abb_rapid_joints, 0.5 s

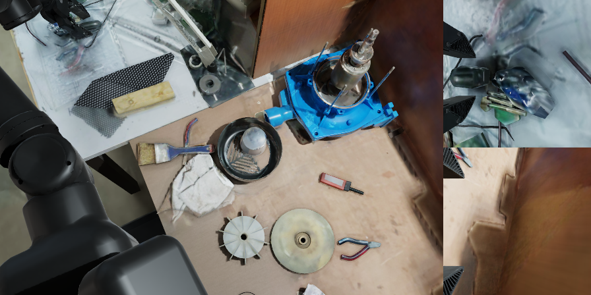R joints 3 -20 -19 -138 -3 77 37, 485 -321 183, 78 24 -58, 29 -96 -1, 108. L joints 92 72 40 -59 -118 9 43, 78 762 20, 35 -2 -94, 20 98 5, 55. Camera 171 21 1064, 10 23 -97, 91 -41 0
T_ROB_R: MoveAbsJ [2.8,-20.0,-18.8,-137.7,-3.4,76.6,36.7], vmax, fine, tool0;
T_ROB_R: g_MoveTo 108.0;
T_ROB_L: MoveAbsJ [92.3,71.6,39.5,-58.6,-118.4,9.1,42.6], vmax, fine, tool0;
T_ROB_L: g_MoveTo 54.9;

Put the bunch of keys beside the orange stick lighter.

T_ROB_L: MoveAbsJ [92.1,71.6,39.4,-58.6,-118.3,9.0,42.6], vmax, fine, tool0;
T_ROB_L: g_MoveTo 0.0;
